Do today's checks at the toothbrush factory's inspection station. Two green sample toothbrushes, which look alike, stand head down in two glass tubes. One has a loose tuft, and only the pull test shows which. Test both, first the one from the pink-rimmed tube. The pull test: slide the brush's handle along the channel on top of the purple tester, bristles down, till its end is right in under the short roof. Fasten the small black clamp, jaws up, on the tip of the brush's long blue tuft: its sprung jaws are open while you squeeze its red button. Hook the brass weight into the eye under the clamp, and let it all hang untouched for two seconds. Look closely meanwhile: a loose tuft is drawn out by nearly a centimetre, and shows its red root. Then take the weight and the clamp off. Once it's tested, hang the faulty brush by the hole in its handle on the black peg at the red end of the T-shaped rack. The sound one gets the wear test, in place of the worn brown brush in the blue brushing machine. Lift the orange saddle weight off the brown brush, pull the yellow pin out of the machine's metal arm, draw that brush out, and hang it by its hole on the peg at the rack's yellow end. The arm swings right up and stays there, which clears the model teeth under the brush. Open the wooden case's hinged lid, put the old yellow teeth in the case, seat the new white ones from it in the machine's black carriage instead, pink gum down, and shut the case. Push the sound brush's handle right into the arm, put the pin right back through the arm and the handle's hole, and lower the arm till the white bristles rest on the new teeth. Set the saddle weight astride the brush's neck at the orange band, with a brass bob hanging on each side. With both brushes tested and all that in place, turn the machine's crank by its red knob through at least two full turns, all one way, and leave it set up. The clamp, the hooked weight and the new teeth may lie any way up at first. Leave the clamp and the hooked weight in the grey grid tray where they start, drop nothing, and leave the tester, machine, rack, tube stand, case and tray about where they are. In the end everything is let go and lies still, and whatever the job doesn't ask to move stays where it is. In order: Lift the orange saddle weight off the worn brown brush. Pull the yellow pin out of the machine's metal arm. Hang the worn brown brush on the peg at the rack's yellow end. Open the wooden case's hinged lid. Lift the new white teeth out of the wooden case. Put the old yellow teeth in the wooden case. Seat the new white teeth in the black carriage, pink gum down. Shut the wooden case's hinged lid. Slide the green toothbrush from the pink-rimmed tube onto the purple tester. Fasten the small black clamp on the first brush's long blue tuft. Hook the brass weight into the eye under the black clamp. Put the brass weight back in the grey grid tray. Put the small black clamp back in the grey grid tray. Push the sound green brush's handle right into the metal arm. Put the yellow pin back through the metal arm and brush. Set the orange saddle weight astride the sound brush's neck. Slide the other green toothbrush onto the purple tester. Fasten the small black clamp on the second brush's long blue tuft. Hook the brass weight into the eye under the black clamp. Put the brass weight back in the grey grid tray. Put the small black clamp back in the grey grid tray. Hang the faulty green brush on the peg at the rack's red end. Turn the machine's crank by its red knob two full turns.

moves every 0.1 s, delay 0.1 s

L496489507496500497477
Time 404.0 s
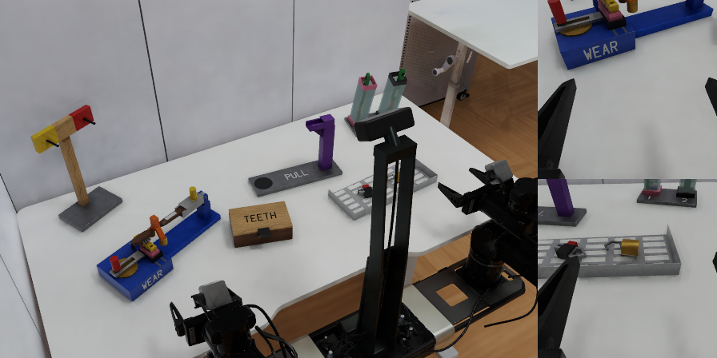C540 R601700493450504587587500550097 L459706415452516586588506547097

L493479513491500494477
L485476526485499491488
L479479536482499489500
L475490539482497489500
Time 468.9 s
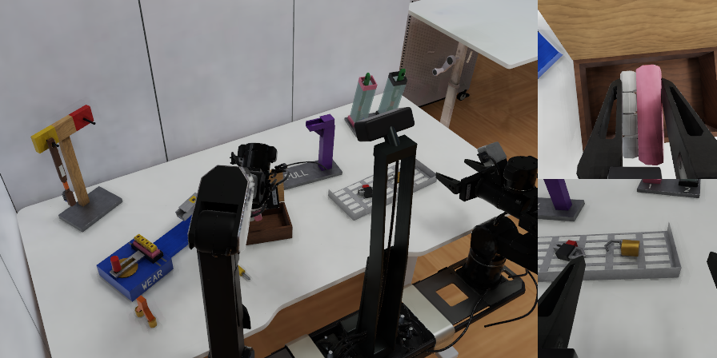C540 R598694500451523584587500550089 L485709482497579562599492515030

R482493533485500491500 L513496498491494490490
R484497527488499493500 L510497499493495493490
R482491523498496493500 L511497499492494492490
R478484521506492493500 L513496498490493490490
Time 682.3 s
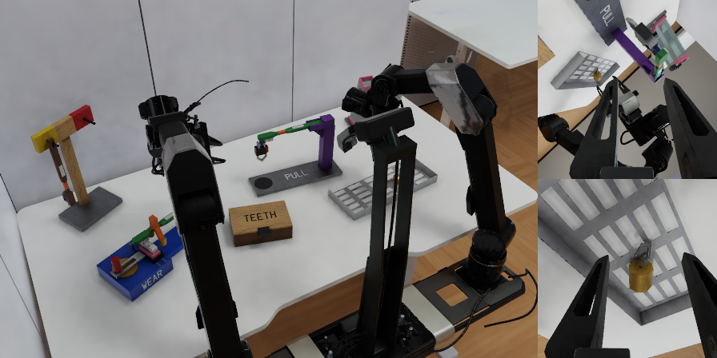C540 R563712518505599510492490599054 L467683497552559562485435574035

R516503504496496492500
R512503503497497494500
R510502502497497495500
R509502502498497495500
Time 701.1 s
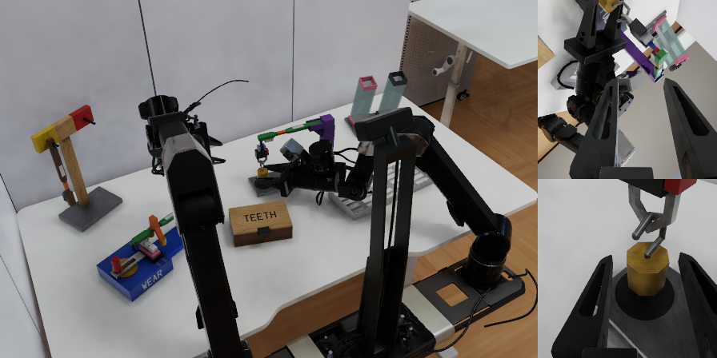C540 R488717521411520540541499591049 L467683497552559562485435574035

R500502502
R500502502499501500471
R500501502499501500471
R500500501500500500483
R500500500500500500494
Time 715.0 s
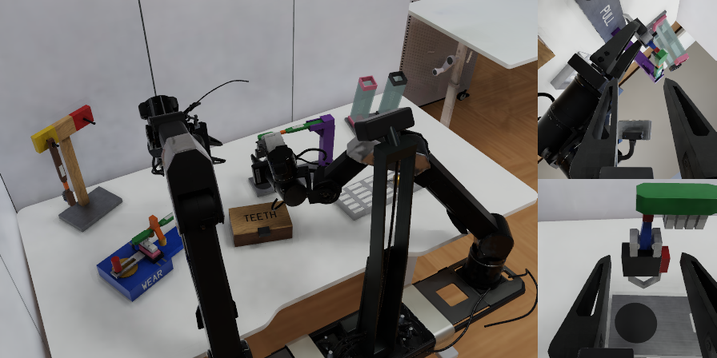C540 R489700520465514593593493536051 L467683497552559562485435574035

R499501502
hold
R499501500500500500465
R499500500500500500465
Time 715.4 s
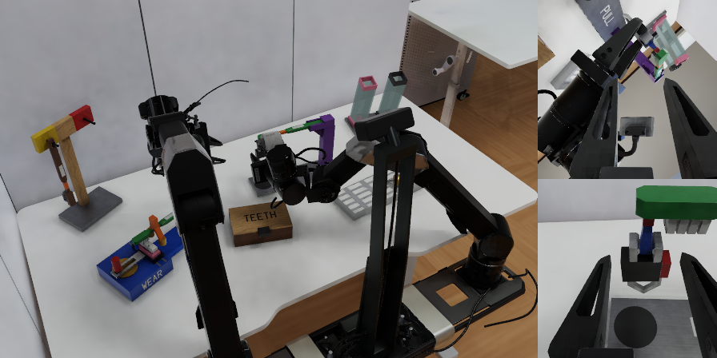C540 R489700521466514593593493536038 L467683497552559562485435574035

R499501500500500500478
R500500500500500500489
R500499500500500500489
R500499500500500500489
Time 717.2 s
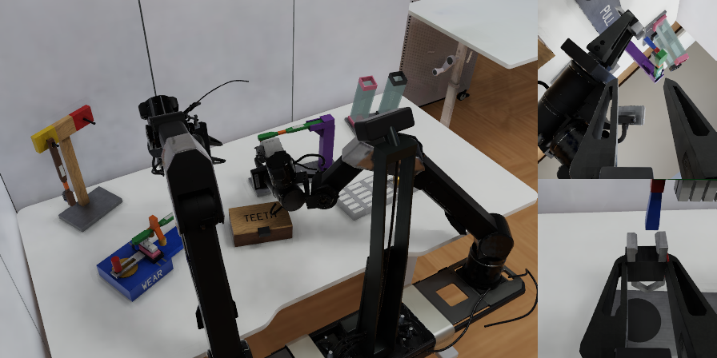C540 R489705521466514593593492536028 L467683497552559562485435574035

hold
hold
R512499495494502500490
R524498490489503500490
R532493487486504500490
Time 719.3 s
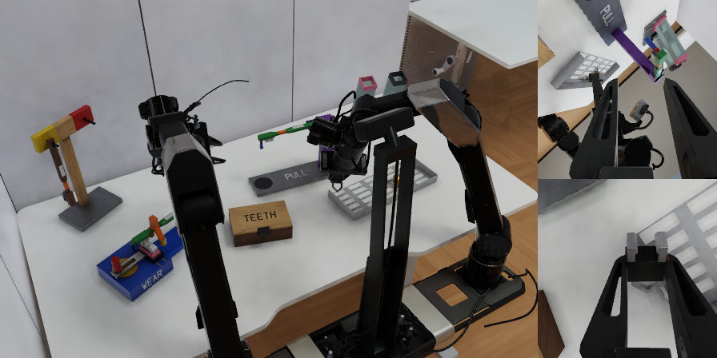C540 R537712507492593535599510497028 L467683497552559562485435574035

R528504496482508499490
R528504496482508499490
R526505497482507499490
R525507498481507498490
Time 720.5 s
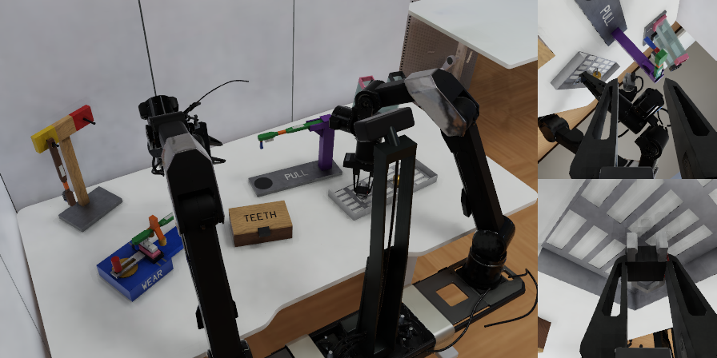C540 R551723506496598482597500474028 L467683497552559562485435574035

R501508500
R501508499
R500508499
R500505499
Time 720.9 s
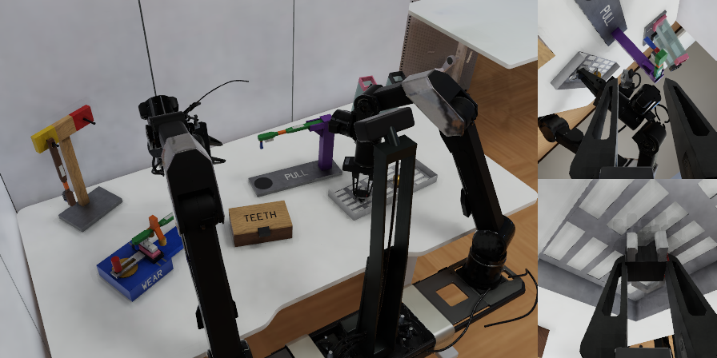C540 R551725506496598482597500474028 L467683497552559562485435574035

R500502499
R500500500500501500525
R500500500500501500525
R500500500500500500515
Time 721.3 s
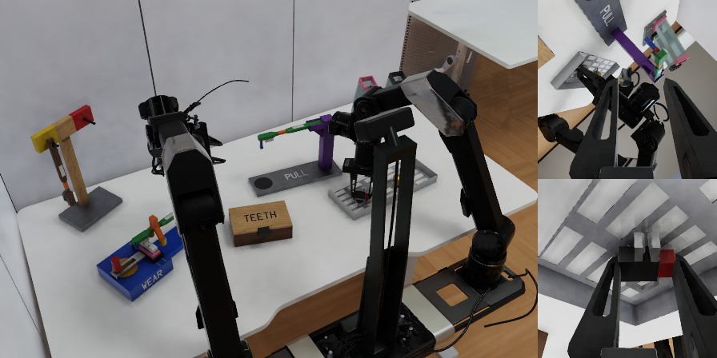C540 R551726506496598482597499474043 L467683497552559562485435574035

hold
hold
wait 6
R500486502
R500472505501500501500
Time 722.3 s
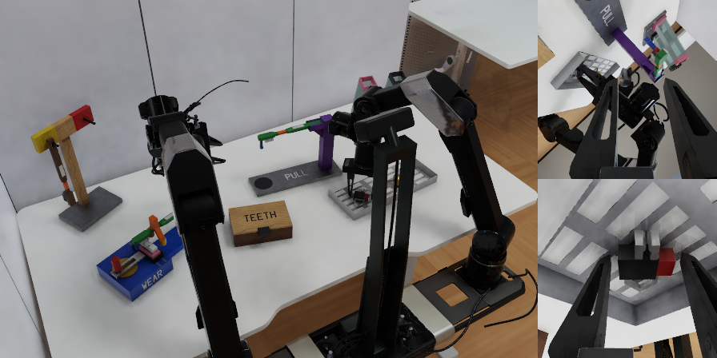C540 R552725506497598481597498474051 L467683497552559562485435574035

R494466506503503505490
R490466504505506507490
R485471502507510508494
R481476500509511510500
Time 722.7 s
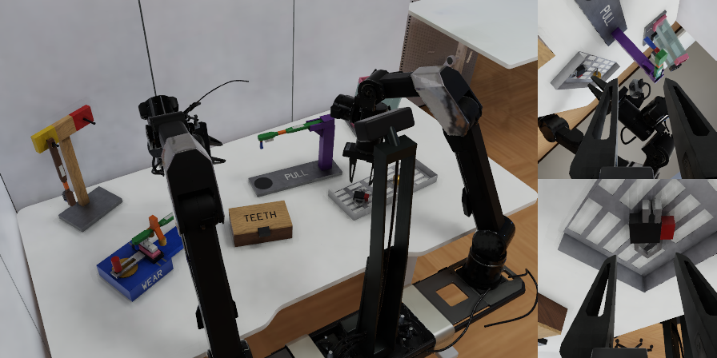C540 R549713508489598487594506465042 L467683497552559562485435574035

R479478499510511511500
R480478499509511511500
R480479501509511511500
R480480502509512511500
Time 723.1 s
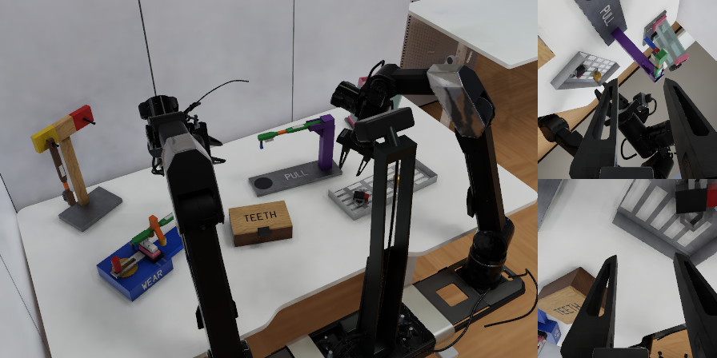C540 R541705508474597501585523453042 L467683497552559562485435574035

R480481503509512511500
R480481504509511511500
R481481506509512511500
R481482507509512511500
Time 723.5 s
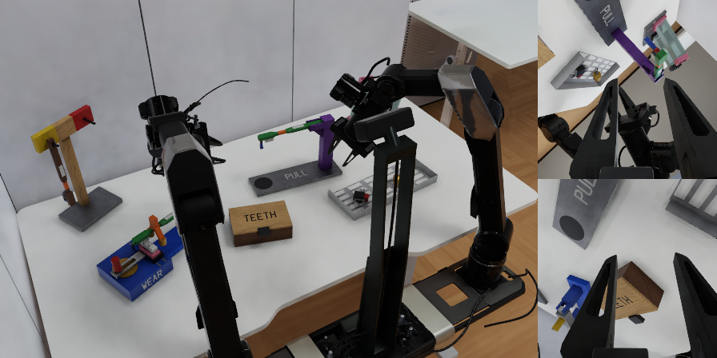C540 R533697511461590521568544441042 L467683497552559562485435574035

R481482506509512510500
R480482506509512510500
R479482506509511511500
R478482507509511511500
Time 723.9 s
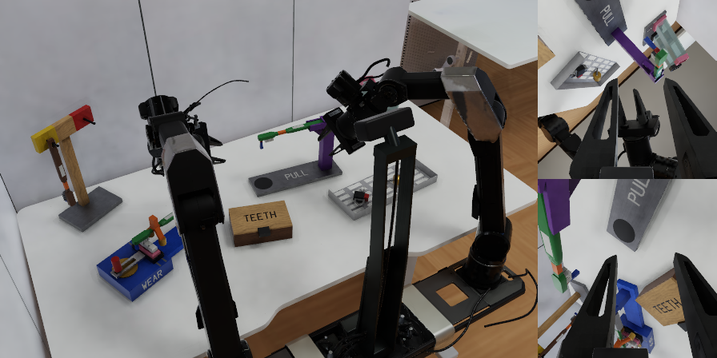C540 R525690515454580540549560437042 L467683497552559562485435574035

R481485509508511510500
R483489510507509508500
R487493510505508506500
R490495509504506505500
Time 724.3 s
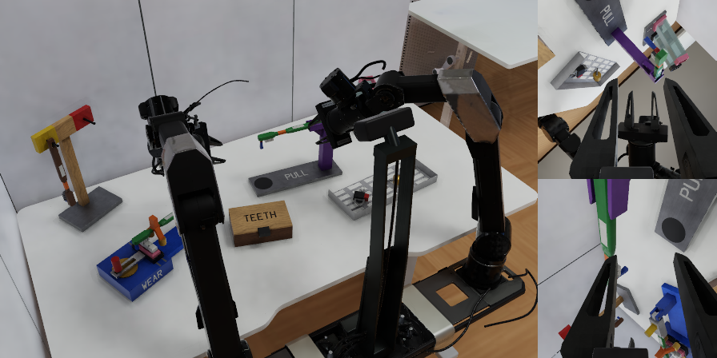C540 R520685519452569554532571437042 L467683497552559562485435574035

R493496509503504504500
R495498508502503503500
R497499508502503502500
R498499509502503502500
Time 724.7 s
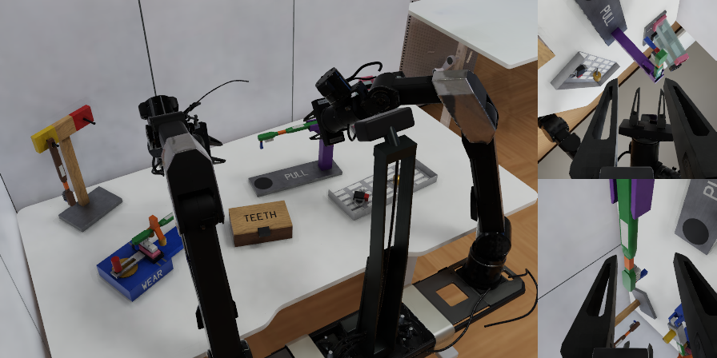C540 R517684522452565558527574439042 L467683497552559562485435574035

R498499509502504502500
R498499509501504502500
R498500506
R499499504
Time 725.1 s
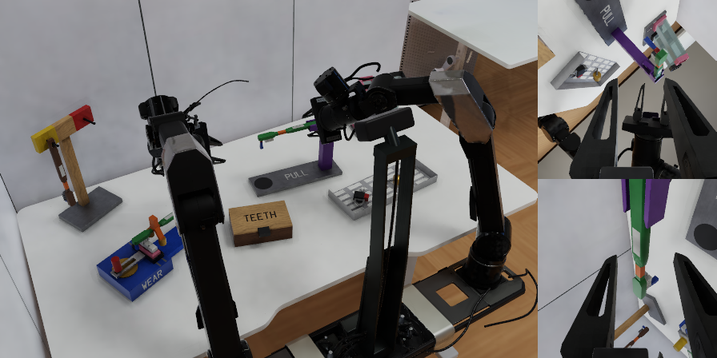C540 R517684524452564561523576439042 L467683497552559562485435574035

R499498501
hold
hold
hold
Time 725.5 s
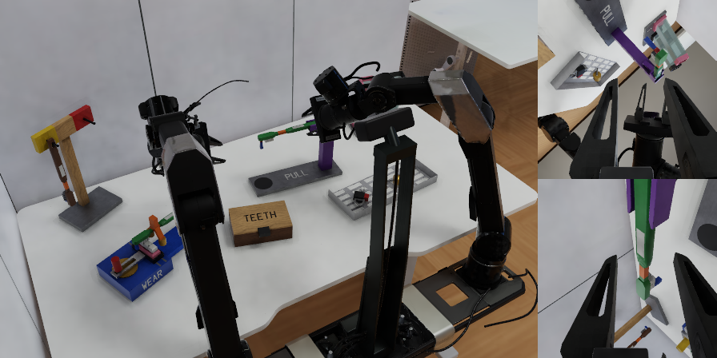C540 R516683525452563561522576439042 L467683497552559562485435574035

hold
R495506505501500500500
R492510508
R492513509501499499500
R494511507
R495508506
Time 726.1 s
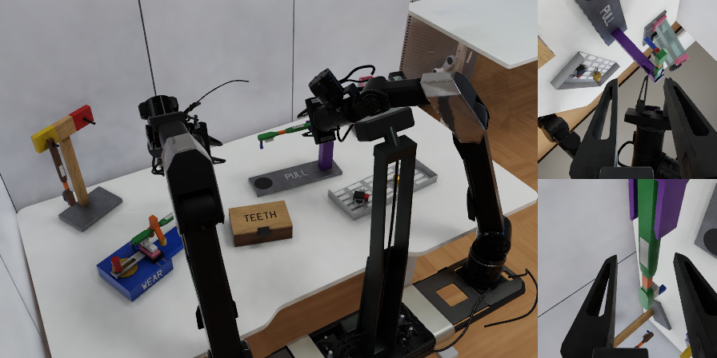C540 R514686528452562562522577440042 L467683497552559562485435574035

R496506505
R496506505
R496505505
R496506505
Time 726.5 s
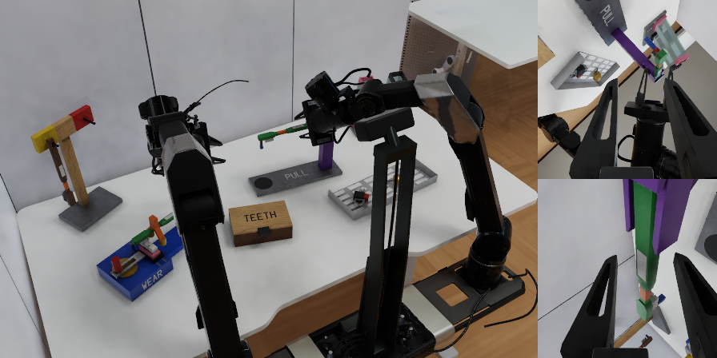C540 R512689529452562562522577440042 L467683497552559562485435574035

R496505505
R498503503
hold
R500499500500499499470
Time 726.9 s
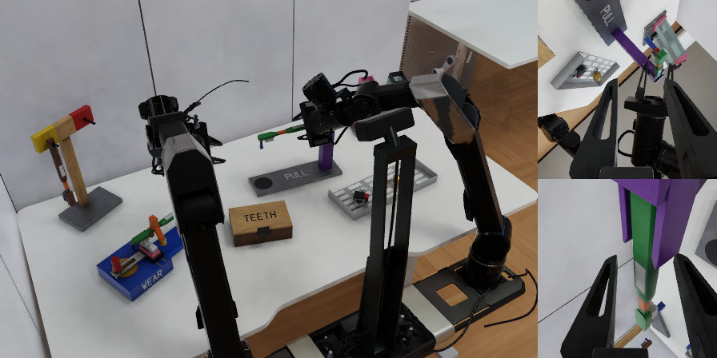C540 R511690530453563562522577440042 L467683497552559562485435574035

R500499500500499499470
R500500500500499500483
hold
hold
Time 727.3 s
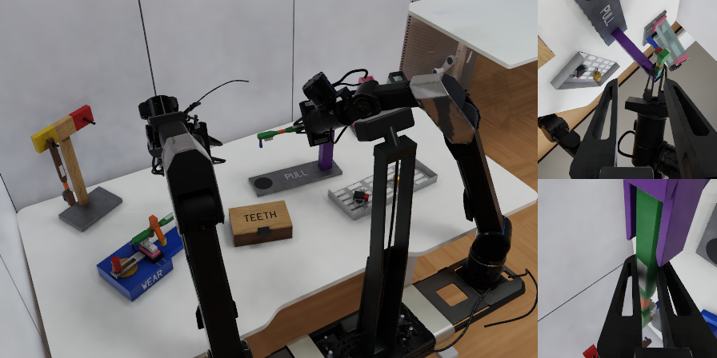C540 R511690530452562562523577440015 L467683497552559562485435574035

hold
R500500500500500499506
hold
hold
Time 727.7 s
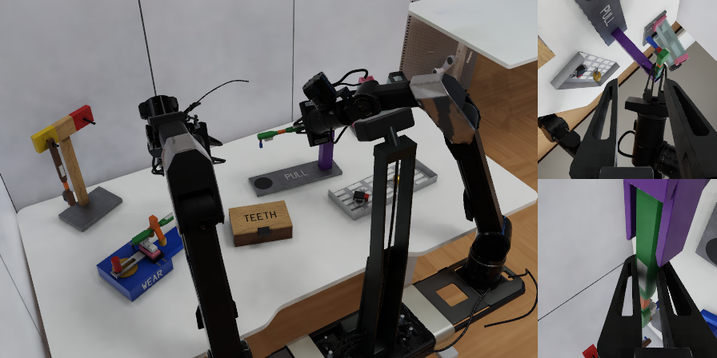C540 R511690530452563561523577440015 L467683497552559562485435574035

hold
R492500496500500501500
R484500492499500502500
R476500489
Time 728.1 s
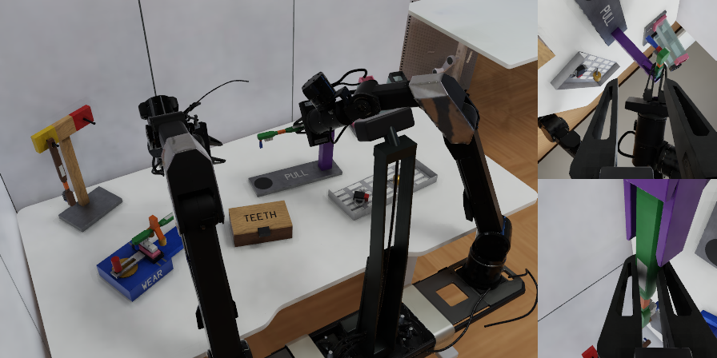C540 R510690530453563562523576440015 L467683497552559562485435574035

R472500488
R478500490
R487500493
R489499494
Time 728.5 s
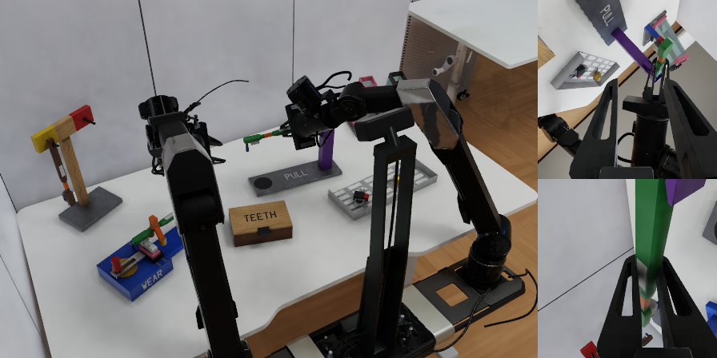C540 R502690527451563561523576440015 L467683497552559562485435574035

R489499494
R488499494
R490499494
R492498495
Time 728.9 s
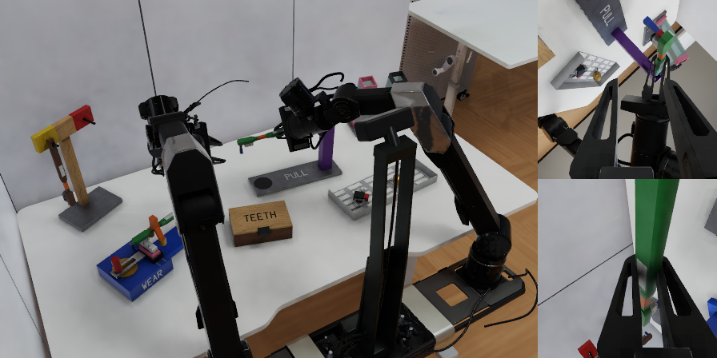C540 R499690526452563561523576439015 L467683497552559562485435574035

R492498495
R491498495
R493498495
R496498497500500501490
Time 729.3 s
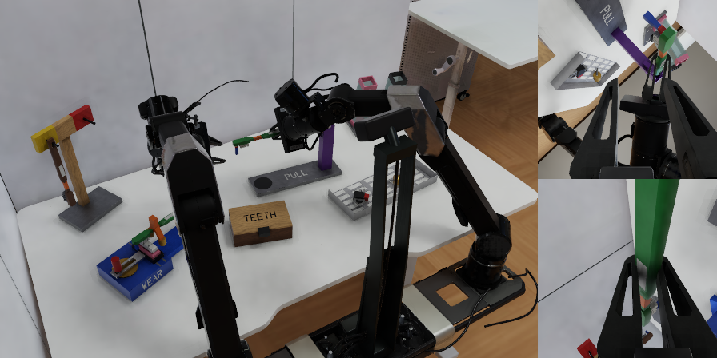C540 R496690525452563561523576439015 L467683497552559562485435574035

R498498498
R499498498
R499498498
R499498498
R499499498
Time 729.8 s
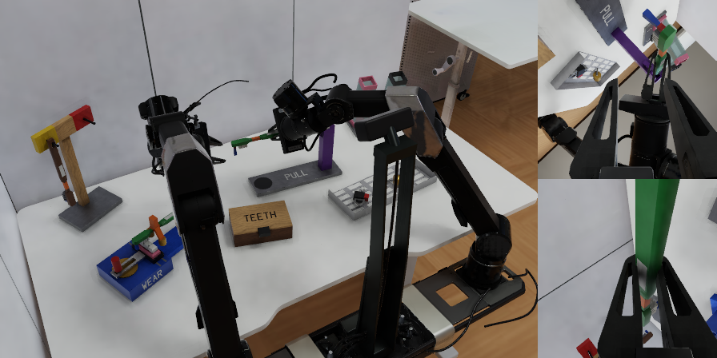C540 R495690524451563561523576439015 L467683497552559562485435574035

hold
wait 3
R501501491501495500490
R502502482502489500490
R503503473502484499490
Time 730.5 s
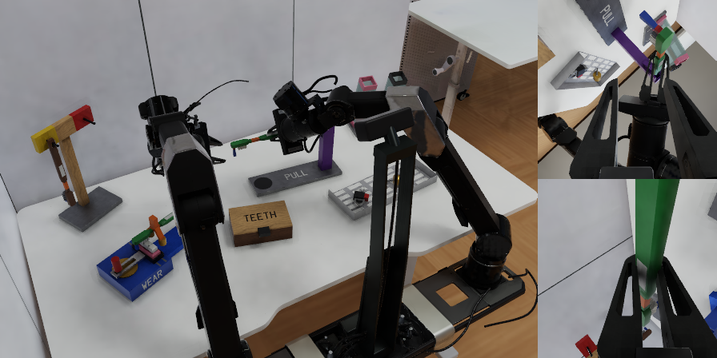C540 R495691521447562558526577442015 L467683497552559562485435574035

R504504469502482499490
R504506468502482499490 L503501496502504501500
R504508468503482499490 L507502491504509503500
R504507468503481500490 L512505488504513504500
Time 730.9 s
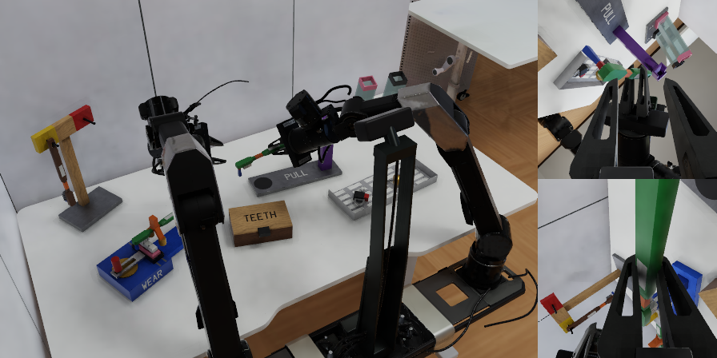C540 R495693509435561546541579454015 L469684496554559560491432573035

R504507467502481500490 L515506486504516504500
R504507467502481499490 L515506486505517505500
R504507467502481499490 L515506487505516505500
R504507468502482499490 L515506487505516504500
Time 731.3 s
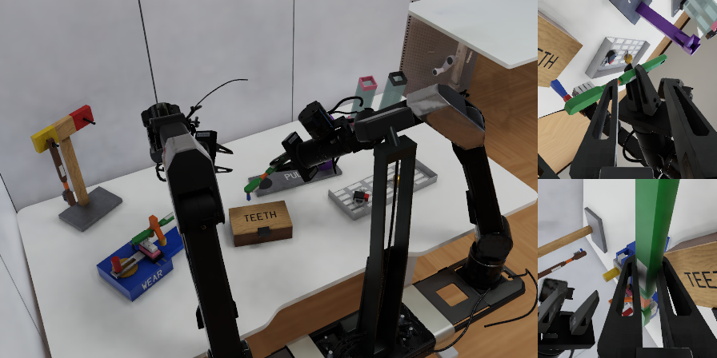C540 R496696496425560528552579469015 L474685490562559552514427566035

R504506468503482500490 L515506487505516504500
R503506468503481500490 L514507487504516505500
R504507468502481499490 L514507487504517505500
R504507468502481500490 L514506487505517505500
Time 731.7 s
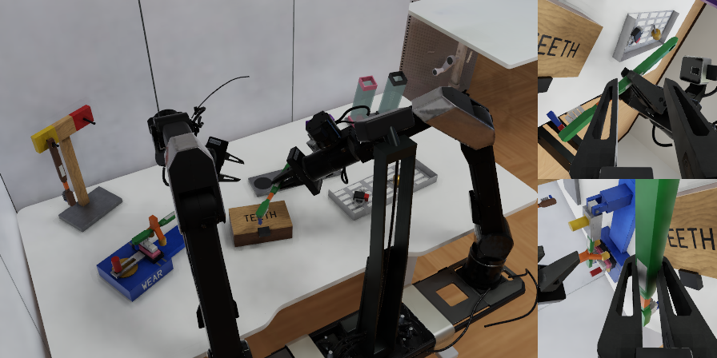C540 R497699483421560510559580486015 L479688484568560541535424554035

R503507468502481500490 L514507488504516505500
R503508468502482499490 L514507487504516505500
R503509468502482499490 L514507487505516505500
R503510467503481499490 L513507487505516505500
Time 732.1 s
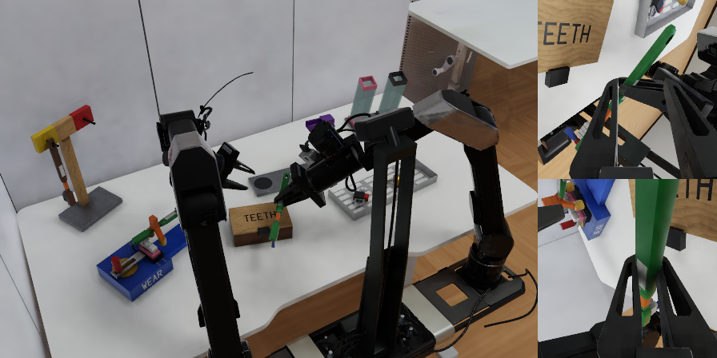C540 R498701472421561494561580502015 L484690480572563531550423540035

R504509469503482499490 L513506487504516505500
R503506480501489499490 L509505492502510503500
R502505484501490499490 L509505493503510503500
R501505482501489500490 L510506490504513504500
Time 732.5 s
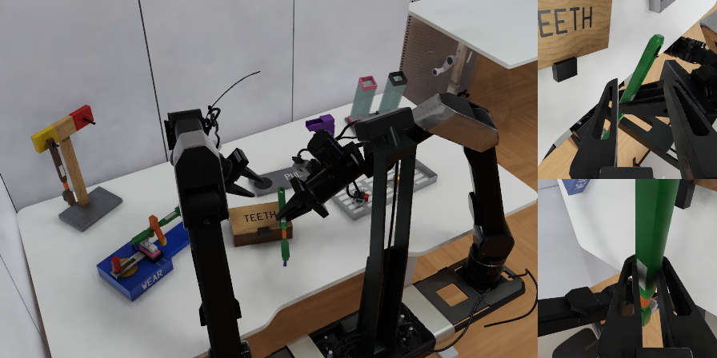C540 R499703462424561478559579518015 L488692475572566521562425522035

R501504486501492500490 L509504491502510503500
R501502493501496500490 L508504493501509502500
R501501498 L508504493502509503500
L508505493502509503500
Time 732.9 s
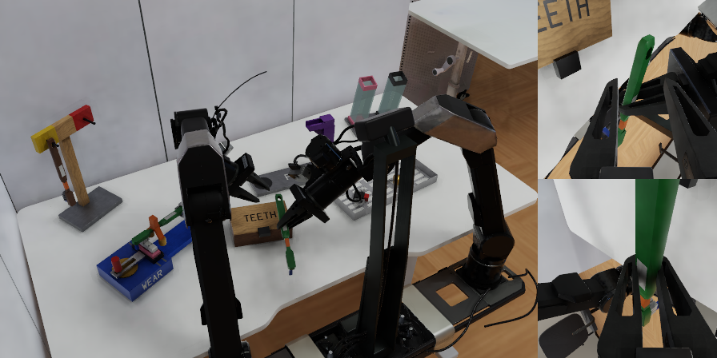C540 R499704458426562474558579522015 L491694472572568513568427511035

L507504493502508502500
L506503493501506502500
L505502493502506502500
L506501493502507502500
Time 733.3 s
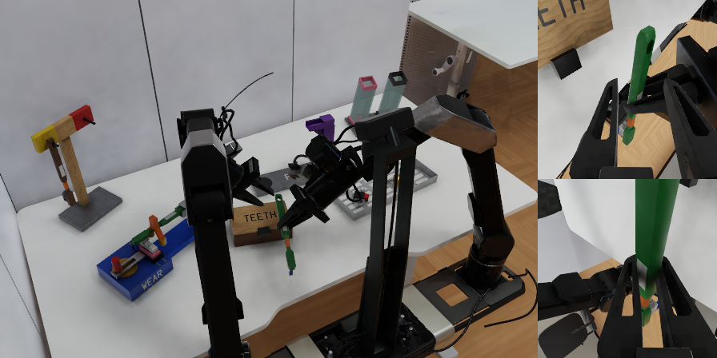C540 R499704458426562474557579523015 L493695470571570508570429502035

L505501494502506502500
L504500496501504501500
L502499498
hold
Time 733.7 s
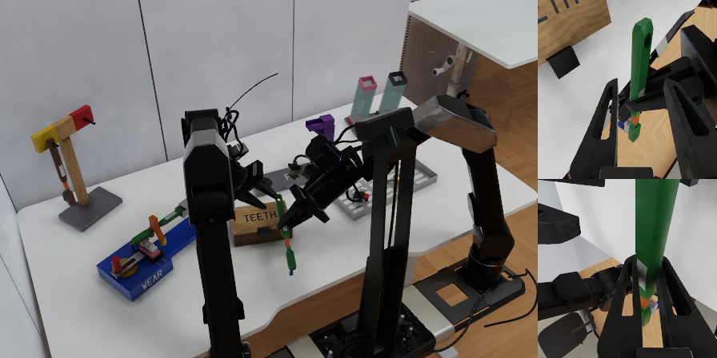C540 R499704458426562474557579523015 L495695468570571505571430497035

hold
hold
L506506499501500501500
L511510498
L513510495500499501500
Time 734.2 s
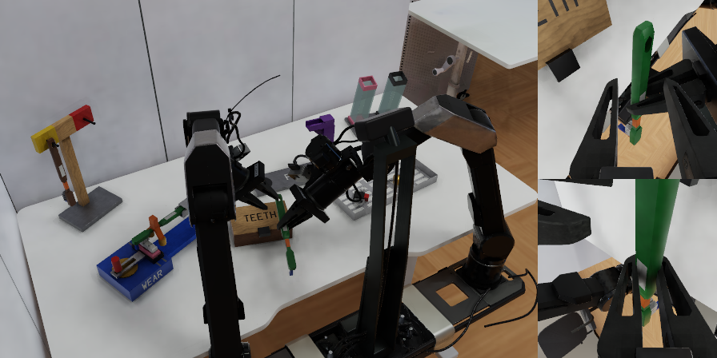C540 R499704458426562474557579523015 L497698468570572506572430497035

L509507495
L507505496
L506505498
L506505499
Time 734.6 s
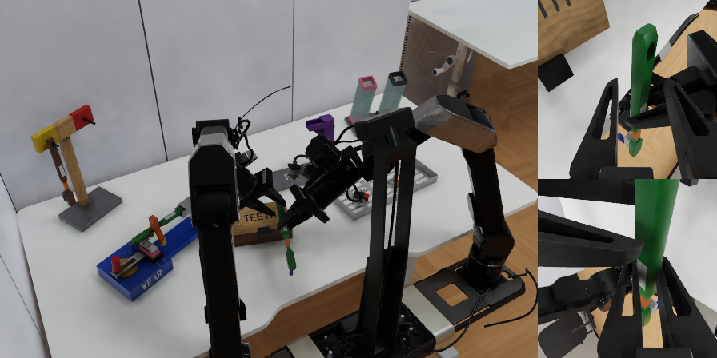C540 R499704458426562474557579523015 L500700468569572507572431497035

L506505499
L506505499
L506505499
L503503499
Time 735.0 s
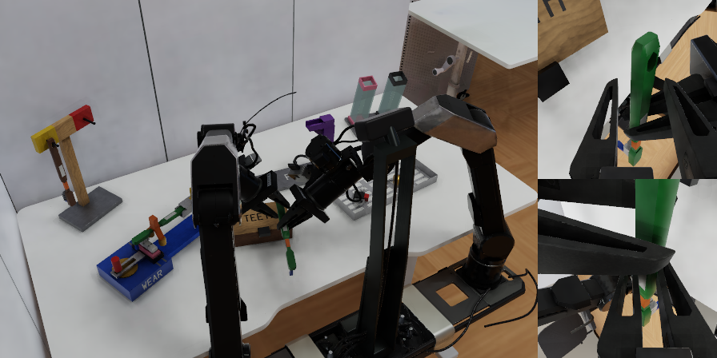C540 R499704458426562474557579523015 L502702468569572507572431497035

L501501498
L500500499500500500471
L500500499500500500471
L500500499500499500485
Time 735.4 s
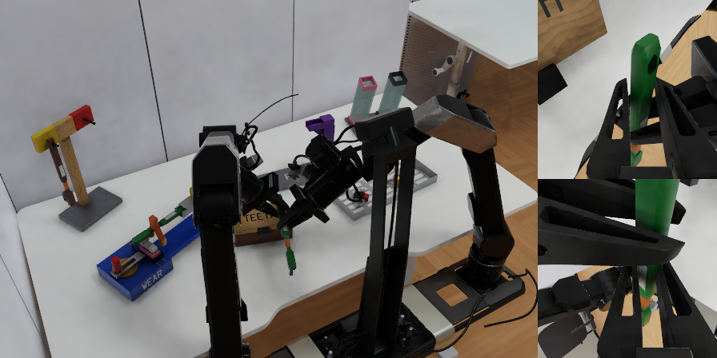C540 R499704458426562474557579523015 L502703468569572506572431497019

L500500499500499500493
L500500500500500500493
L500500500500500500493
hold
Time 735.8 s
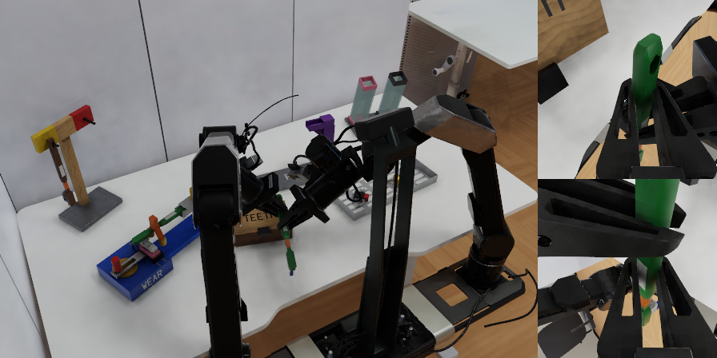C540 R499704458426562473557579523015 L502703467569572507573431497015

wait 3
R500500500500500500520
R500500500500500500520
R500500500500500500514
hold
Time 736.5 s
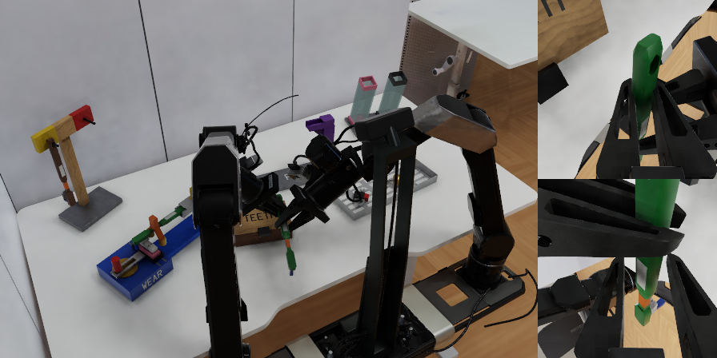C540 R499704458426562473557579523033 L502703467569572507573431497015

hold
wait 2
R507493504
R515487508
R519482510
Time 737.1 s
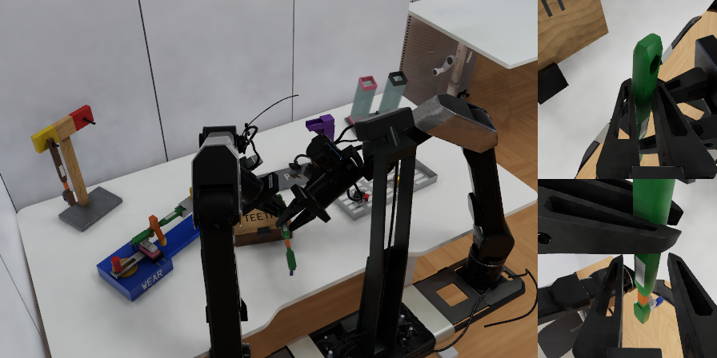C540 R502703459426562473558578523033 L502703467569572507573431497015

R520481509
R513489505
R505496502
hold
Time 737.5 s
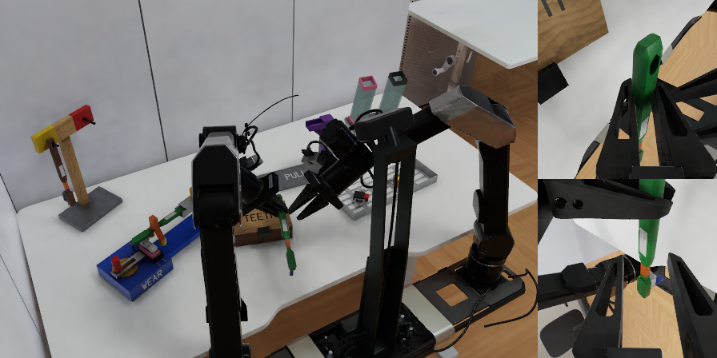C540 R507697461425561474556579523033 L502703467569572507573431497015

R501502500
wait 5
L488492504505497502490
L475485507510494504490
L463476510515491506490
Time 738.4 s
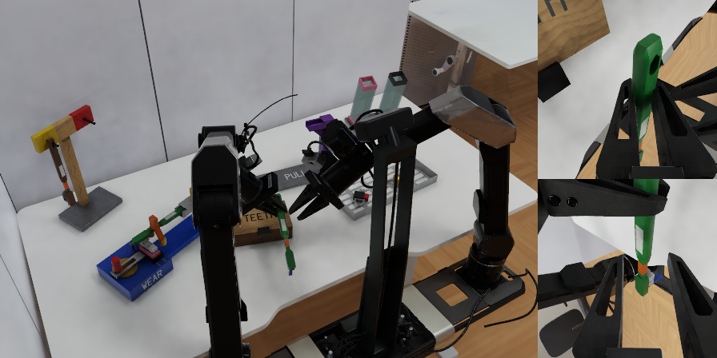C540 R507697461426561473557579523033 L499701469567573512574433496015

L458472511518490507490
L456469511519490508490
L455469511519490508490
L456469511519490507490
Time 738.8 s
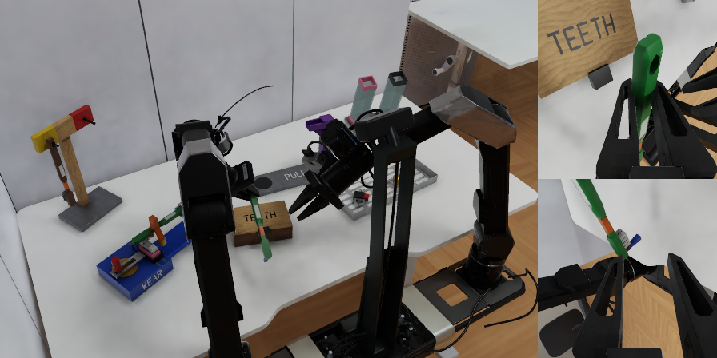C540 R507697461426561473557579523033 L485693472558574534580441492015

L456470510518489507490
L456470510518489508490
L456469510518490508490
L460472508517491507490
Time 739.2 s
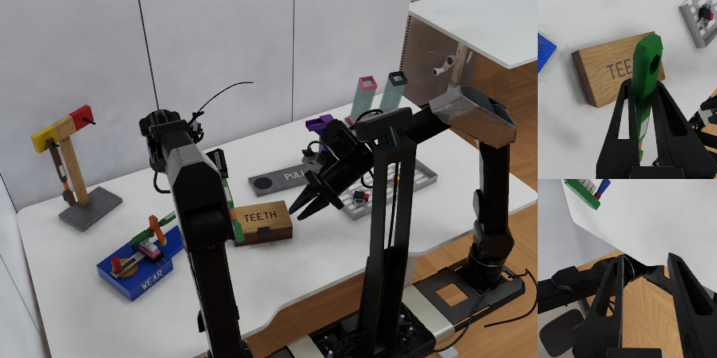C540 R507698461426561473557579523033 L466681477543567560587452491015

L463476507515491507490
L471481505511493505490
L468480506512492505490
L461476509515491507490
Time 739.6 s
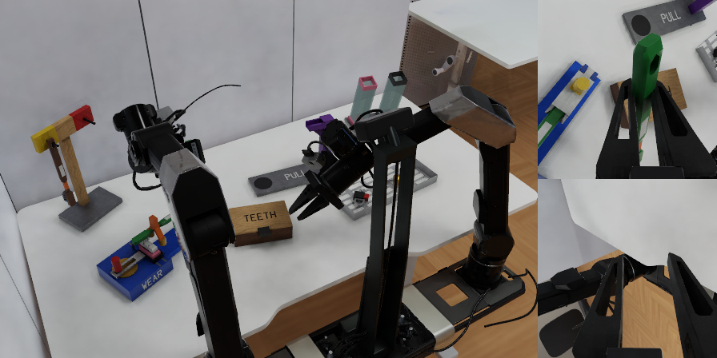C540 R507698461426561473557579523033 L453673481531557576592461492015

L460478510515490507490
L463483510514491505490
L471490508510494504490
L471493510510493505490
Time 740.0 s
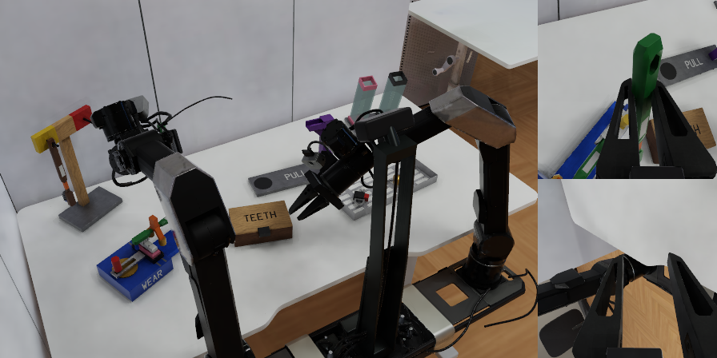C540 R507698461426561473557579523033 L440665484519545587595469496015

L468494515512492505490
L471498513510494504490
L470504515509494504490
L468506520510493504490
